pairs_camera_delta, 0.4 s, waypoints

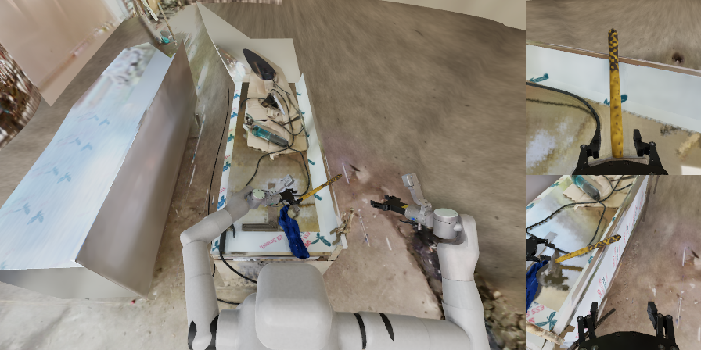R 503 108 953, -33 -20 92, 92 -26 28, 70. L 178 109 1159, 83 -1 55, 39 72 -57, 47. Camera 1051, 1 -63 -78

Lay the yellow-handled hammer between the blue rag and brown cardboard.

L: position x=+31 y=+19 z=+46 rotation rx=-0.2 ry=+0.6 rz=+0.2 grip=-19
